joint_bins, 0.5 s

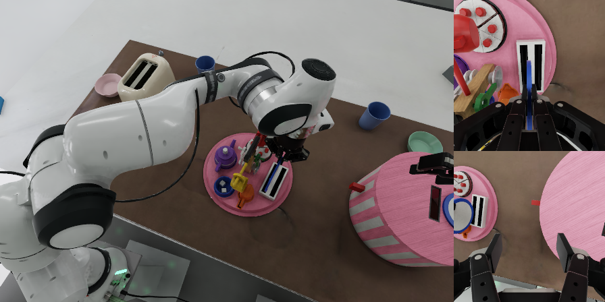R joints 29 -27 -23 -120 3 110 4, 482 -342 349, 22 26 -94, 7 -97 -25, 64. L joints -29 26 -20 -80 4 101 -36, 492 -46 166, -12 -2 -99, -16 -99 3, 7. Camera 151 -4 859, 40 16 -90, 36 -93 -1

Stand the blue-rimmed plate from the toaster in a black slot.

128 128 128 128 128 128 128 186 130 127 126 126 130 130 126 1
